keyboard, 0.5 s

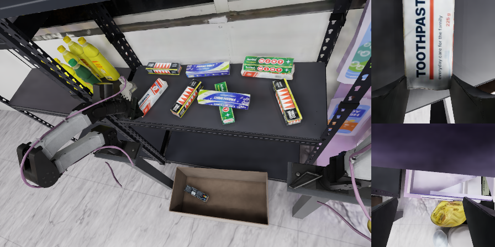R 523 510 208, 21 54 81, 97 -3 -24, 87. L -456 705 544, 40 74 54, 79 1 -61, 49. Camera 732, -26 82 51, 95 30 0

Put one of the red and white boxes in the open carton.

L> a1 r53 s1 x43
